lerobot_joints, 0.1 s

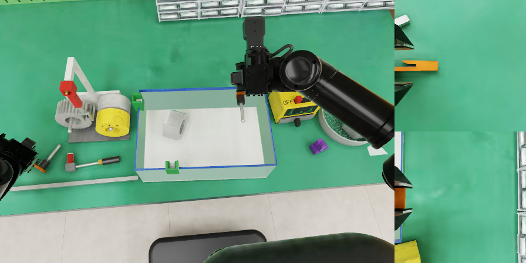R joints -61 -26 69 -70 -111 38 -60, 619 -126 169, 51 -4 -86, -6 -100 1, 26. L joints -50 66 -83 -78 135 -1 54, 477 546 68, 27 42 -86, 84 -54 0, 43. Camera 151 58 862, 41 -4 -91, -10 -99 0
{"right_j1.pos": -61.0, "right_j2.pos": -25.8, "right_j3.pos": 68.7, "right_j4.pos": -70.3, "right_j5.pos": -111.3, "right_j6.pos": 37.8, "right_j7.pos": -60.1, "right_grip.pos": 24, "left_j1.pos": -49.6, "left_j2.pos": 65.8, "left_j3.pos": -82.6, "left_j4.pos": -77.8, "left_j5.pos": 134.6, "left_j6.pos": -0.8, "left_j7.pos": 53.7, "left_grip.pos": 40}

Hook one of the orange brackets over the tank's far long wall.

{"right_j1.pos": -60.8, "right_j2.pos": -25.4, "right_j3.pos": 69.0, "right_j4.pos": -69.3, "right_j5.pos": -110.6, "right_j6.pos": 37.4, "right_j7.pos": -59.0, "right_grip.pos": 0, "left_j1.pos": -49.6, "left_j2.pos": 65.8, "left_j3.pos": -82.6, "left_j4.pos": -77.8, "left_j5.pos": 134.6, "left_j6.pos": -0.8, "left_j7.pos": 53.7, "left_grip.pos": 41}
